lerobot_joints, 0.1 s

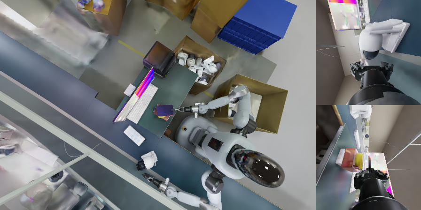R joints -61 38 -32 103 -50 -18 31, 441 -78 161, 83 55 0, 0 0 100, 8. L joints 119 -58 -63 -95 59 -16 -14, 363 573 150, 97 7 -24, -25 15 -96, 101. Camera 526 38 1528, 4 -6 -100, -85 -52 0
{"right_j1.pos": -61.3, "right_j2.pos": 38.5, "right_j3.pos": -32.5, "right_j4.pos": 102.7, "right_j5.pos": -50.2, "right_j6.pos": -18.2, "right_j7.pos": 30.6, "right_grip.pos": 8, "left_j1.pos": 118.7, "left_j2.pos": -58.5, "left_j3.pos": -63.3, "left_j4.pos": -95.4, "left_j5.pos": 58.5, "left_j6.pos": -15.7, "left_j7.pos": -14.4, "left_grip.pos": 99}

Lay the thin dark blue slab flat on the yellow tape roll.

{"right_j1.pos": -61.0, "right_j2.pos": 43.6, "right_j3.pos": -32.1, "right_j4.pos": 99.6, "right_j5.pos": -52.8, "right_j6.pos": -17.4, "right_j7.pos": 28.7, "right_grip.pos": 0, "left_j1.pos": 118.7, "left_j2.pos": -58.5, "left_j3.pos": -63.3, "left_j4.pos": -95.4, "left_j5.pos": 58.5, "left_j6.pos": -15.7, "left_j7.pos": -14.4, "left_grip.pos": 100}
